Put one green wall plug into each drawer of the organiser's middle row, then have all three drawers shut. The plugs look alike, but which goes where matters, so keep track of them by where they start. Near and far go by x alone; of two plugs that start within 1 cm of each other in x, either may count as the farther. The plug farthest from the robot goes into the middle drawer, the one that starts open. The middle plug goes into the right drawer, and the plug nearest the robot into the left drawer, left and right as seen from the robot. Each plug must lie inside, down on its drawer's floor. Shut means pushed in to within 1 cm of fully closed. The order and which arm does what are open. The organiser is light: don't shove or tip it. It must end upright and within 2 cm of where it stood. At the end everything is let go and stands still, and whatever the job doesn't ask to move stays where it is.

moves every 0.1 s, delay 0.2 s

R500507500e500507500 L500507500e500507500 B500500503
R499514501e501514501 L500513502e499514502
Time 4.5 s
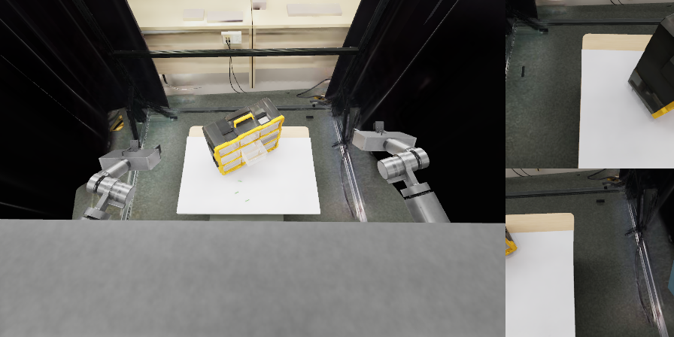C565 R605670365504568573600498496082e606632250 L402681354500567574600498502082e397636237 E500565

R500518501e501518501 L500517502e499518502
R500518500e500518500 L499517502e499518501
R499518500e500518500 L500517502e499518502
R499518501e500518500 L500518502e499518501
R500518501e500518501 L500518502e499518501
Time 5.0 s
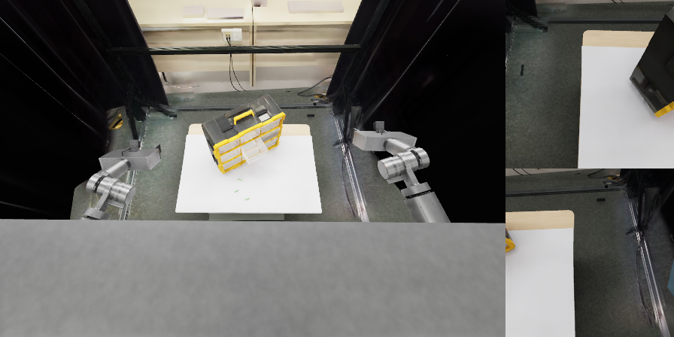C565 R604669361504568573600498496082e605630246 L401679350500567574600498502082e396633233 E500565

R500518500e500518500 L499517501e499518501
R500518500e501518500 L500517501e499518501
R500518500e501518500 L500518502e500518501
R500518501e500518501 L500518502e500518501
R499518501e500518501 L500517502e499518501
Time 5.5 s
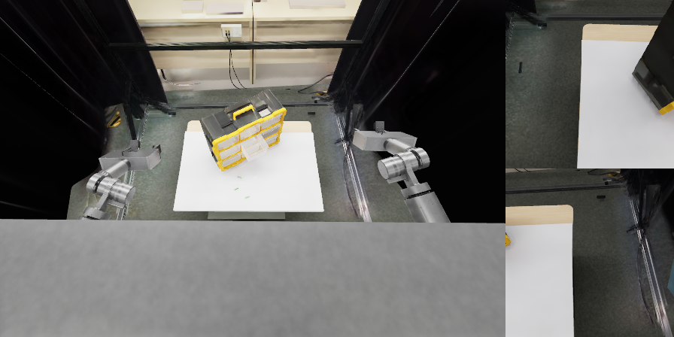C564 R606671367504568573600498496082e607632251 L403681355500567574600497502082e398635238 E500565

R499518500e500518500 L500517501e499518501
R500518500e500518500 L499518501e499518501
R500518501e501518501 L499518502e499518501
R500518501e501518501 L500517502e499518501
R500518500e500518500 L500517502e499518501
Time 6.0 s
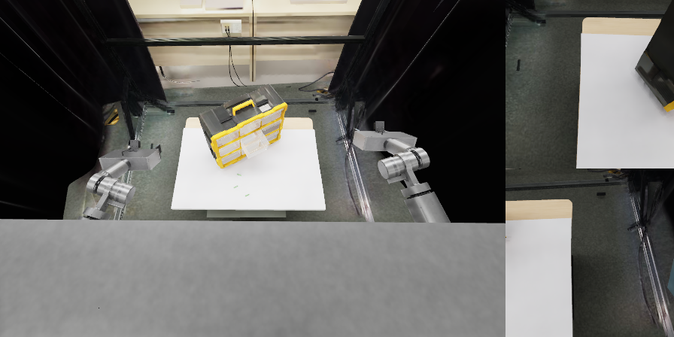C565 R606669367504568573600498496082e606630251 L402679356501567574600497502082e397633238 E500565

R499518500e500518500 L500518501e499518501
R499518501e500518501 L500518501e499518501
R500518501e500518501 L500517502e500518501
R500518500e501518500 L500517502e500518502
R500518500e501518500 L499518501e499518501
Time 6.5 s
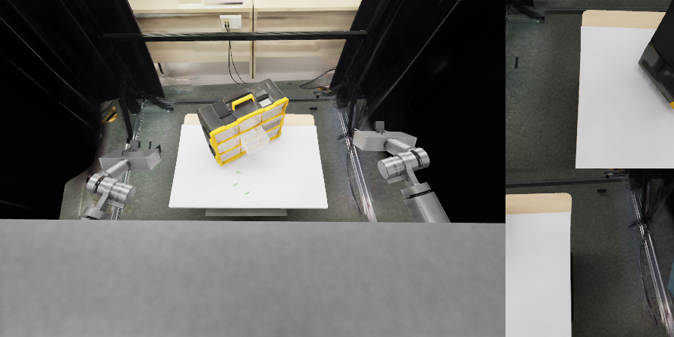C565 R604670366504568573600498497082e606631251 L401681353500567574600497502082e397635236 E500565

R500518500e500518500 L499518501e499518501
R499518501e500518501 L500517502e499518502
R499518501e500518501 L500517502e499518502
R500518500e500518500 L500517502e499518501
R500518500e501518500 L500518502e500518501
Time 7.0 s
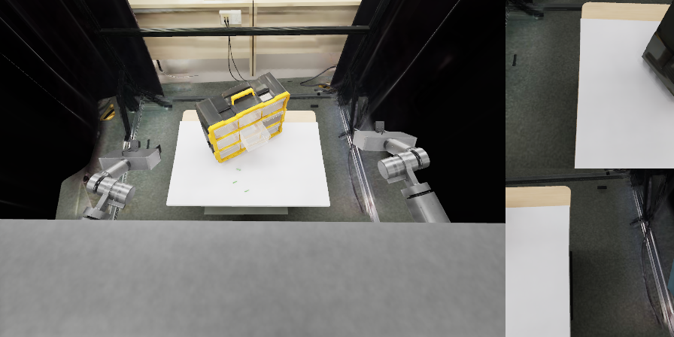C565 R607671366504568573600498497082e608632251 L403682354500567574600497502082e399636237 E500565

R500518501e501518501 L500518501e500518501
R500518501e500518501 L500517501e499519501
R499518500e500518500 L500517502e499518501
R499518500e500518500 L500518502e499518501
R500518501e500518501 L499518502e499518501
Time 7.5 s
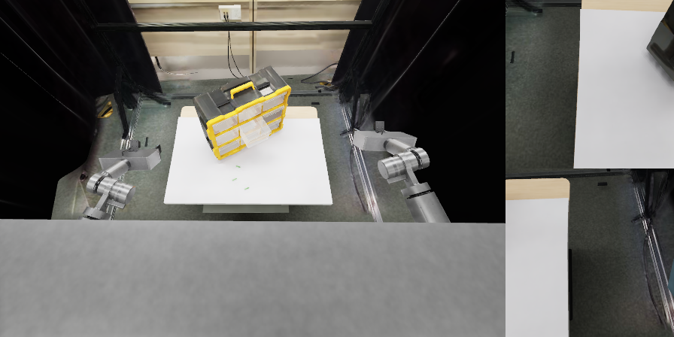C564 R604670369504568573600498497082e605631253 L401681356500567574600497502082e396634239 E500565

R500518501e500518501 L499517502e499519501
R499518500e501518500 L500517501e499518501
R499519500e501518500 L500517501e499518501
R500518500e500518500 L500518501e499518501
R500518501e500518501 L500518502e500518502
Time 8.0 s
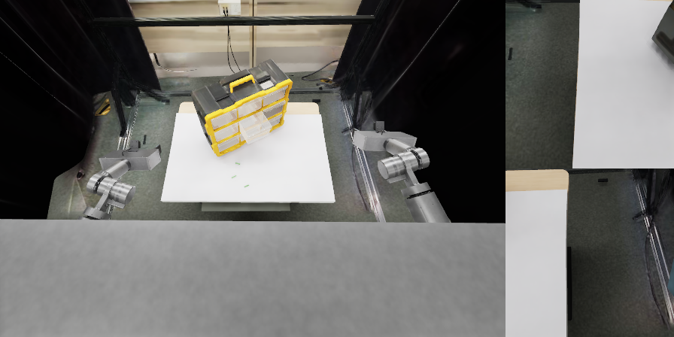C565 R605672366504568573600498496082e606633251 L402682355500567574600497502082e397636238 E500565

R500518501e500518501 L500517502e500518502
R500518500e500518500 L500517502e499518501
R500518500e501518500 L500518502e499518501
R499518501e501518501 L500518501e499518501
R499518501e500518501 L499517501e499518501
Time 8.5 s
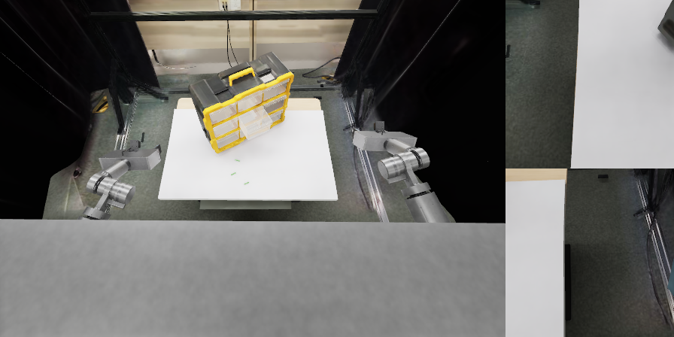C565 R605670366504568573600498496082e606631250 L402681354501568574600497502082e396634237 E500565

R500518500e500518500 L499517502e499518501
R500512500e500512500 L500511502e500512501
R500506501e500506501 L500506501e500507501
R500503501e501504501 L500502502e499504501
R499503500e501505501 L500502502e499505502
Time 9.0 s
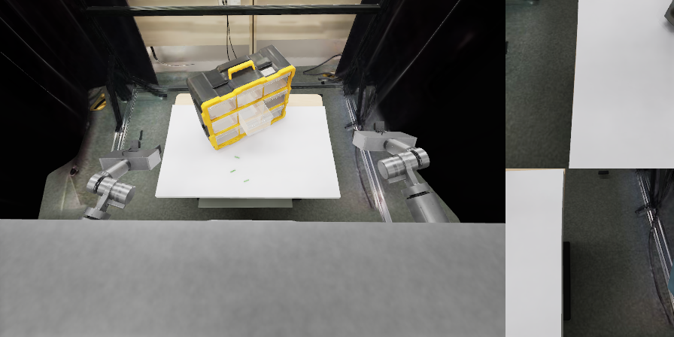C565 R604668365504568573600498496082e604629250 L400679354501567574600497501082e395632237 E500565

R499503500e501506500 L500502501e499506501
R500504501e500504500 L500503502e499504501
R500503500e500503500 L500503502e499503501
R499503500e501504500 L500502501e499504501
R499503501e501505501 L500502501e499505501
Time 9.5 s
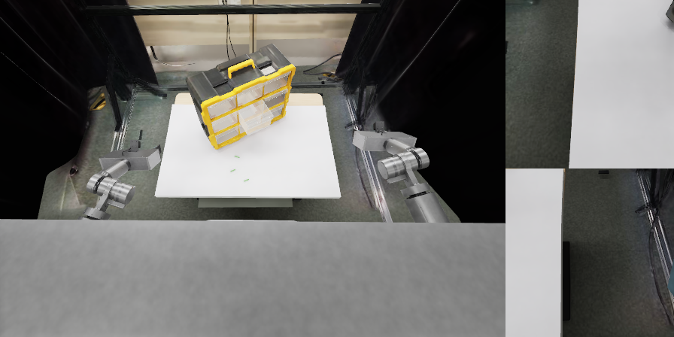C565 R604668365504568573600498496082e604629250 L400679354501568574600497501082e395632237 E500565

R500503500e501506501 L499502502e499506501
R500503501e500505500 L499503502e499505501
R500503500e500503501 L500502501e499503501
R499502500e501504501 L500502502e499504501
R500502501e501505501 L500502502e499505502
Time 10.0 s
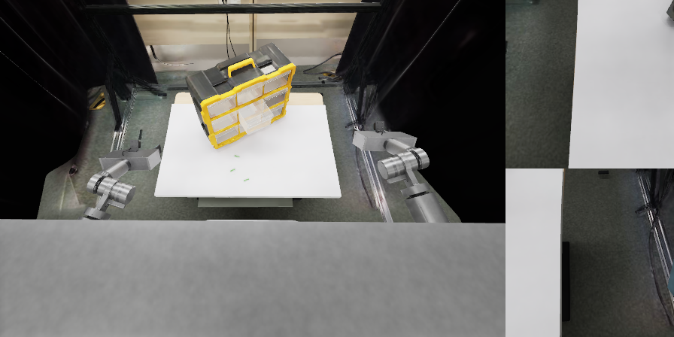C565 R607671366505568573600498496082e607631250 L403681355501567574600498501082e398635238 E500565

R500503501e501506501 L500503501e499506501
R500502501e501504501 L500502502e500504501
Re501502500 Le500502501
Re500502500 Le499502501
Re500502500 Le499502501
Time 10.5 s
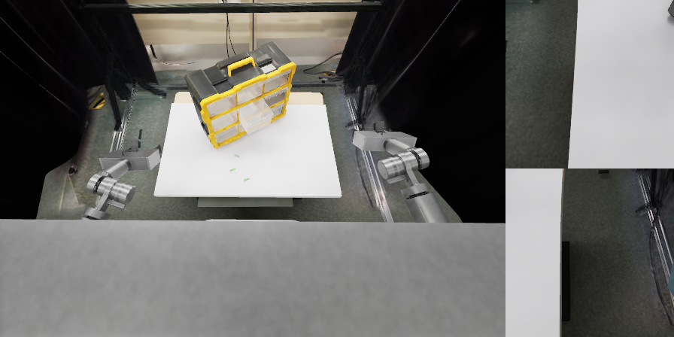C565 R607670366504568573600498496082e607631250 L403681355501568574600498501082e398634238 E500565

Re501501500 Le499502501
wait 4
R497500492500502498500
R495500483500504497500
R489500467501506495500e492506470
R485499454502508492500e485506457
R482500446504506492500
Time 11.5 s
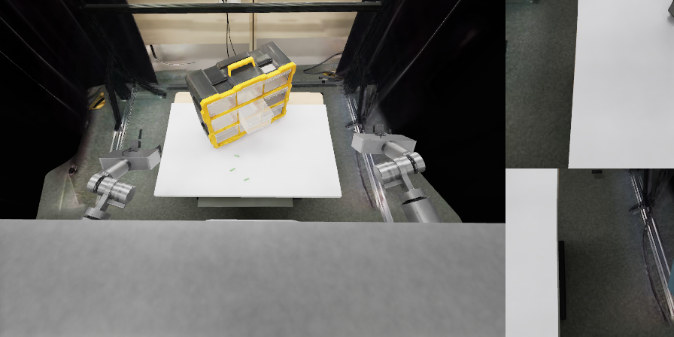C565 R605669359512567573599493490082e603632242 L403681355500567574600498502082e398634238 E500565

R480499444506505494500
R481501442508503496500
R481501442509500498500
R482501441509498500500e503479432
R482500442510497503500e513474437
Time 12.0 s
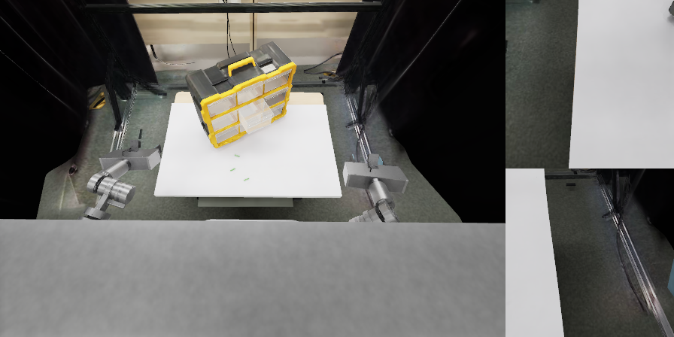C564 R593663329526554580597484480082e592625211 L400676354501567574600498501082e394630237 E500565

R483501444509495505500
R484501446508493507500
R489502461505494506500
R493502474503496504500
R496500488502498502500
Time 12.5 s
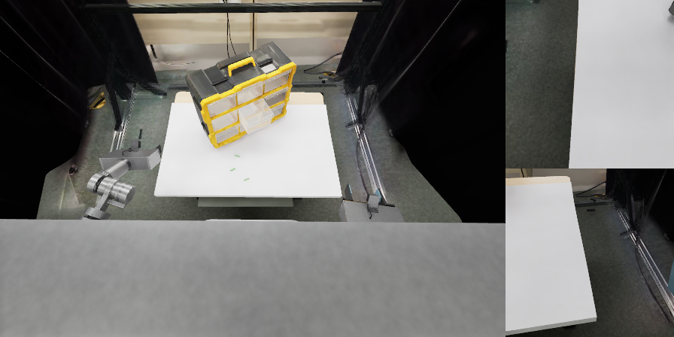C564 R583661302513541590599498487082e599613185 L400676354501567574600498501082e394630237 E500565

R499502496
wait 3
B501501505
B502501511
B502501515
B503501519
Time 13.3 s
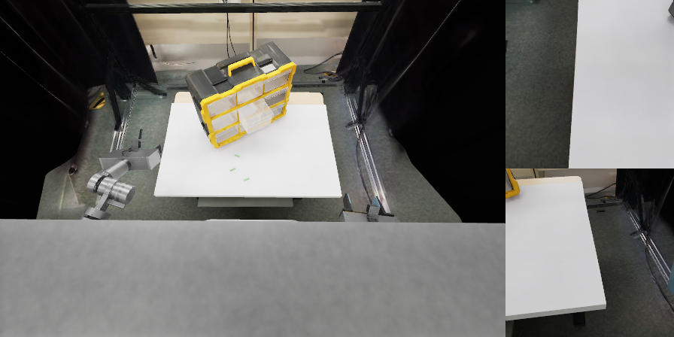C564 R582661301510540591599500489082e604610184 L399676353500567574600498502082e394630236 E500565

B503501520
B503501520
B503502521
B503502521
B503502521
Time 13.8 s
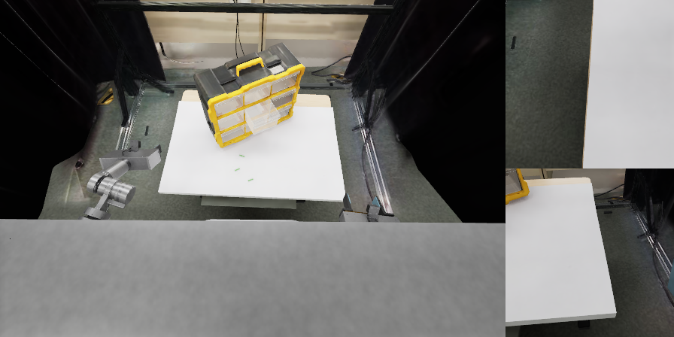C564 R581661302510540591599500490082e604610185 L398676353500567574600498503082e394630236 E500565

B503501521
B503501521
B503501521
B503502521
B503502521
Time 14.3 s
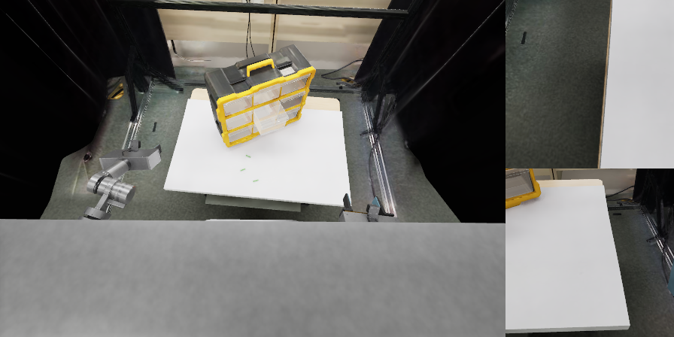C564 R581661302509540591599500490082e604610185 L398676353500567574600498503082e394630236 E500565

B503502520
B503501520
B503501520
B503501521
B503502521
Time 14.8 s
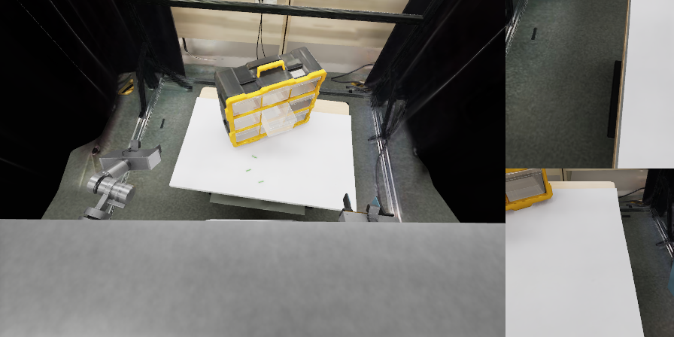C565 R579667304508540591600500491082e603616188 L395682353499567574600498504082e393635236 E500565

B503502521
B503502521
B503501521
B503501521
B503501521
